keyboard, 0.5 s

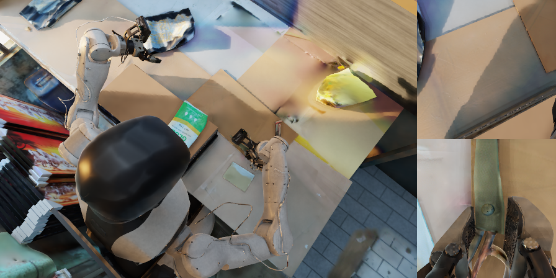R 190 1154 269, -26 94 23, 67 1 74, 25. L -230 929 668, 74 58 35, 42 1 -91, 120. Camera 1198, 0 96 27, 100 0 0

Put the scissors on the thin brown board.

R> a10 f6 w31 q11 x15
